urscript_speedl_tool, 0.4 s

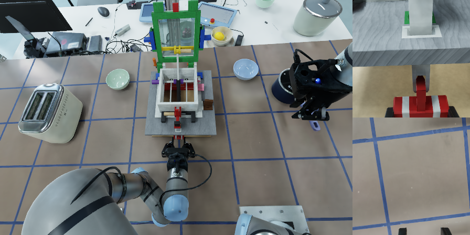R 335 462 224, 0 100 0, 10 0 100, 33. L -29 722 216, 1 49 87, 100 0 -2, 47. Camera 795, -5 91 41, 100 6 0

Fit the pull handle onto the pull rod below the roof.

speedl(in_tool([0.000, 0.000, 0.000, 0.00, 0.00, 0.00]), a=5) # right
rq_move(161) # right
speedl(in_tool([-0.002, -0.001, 0.008, 0.00, 0.00, 0.00]), a=5) # left
rq_move(236) # left
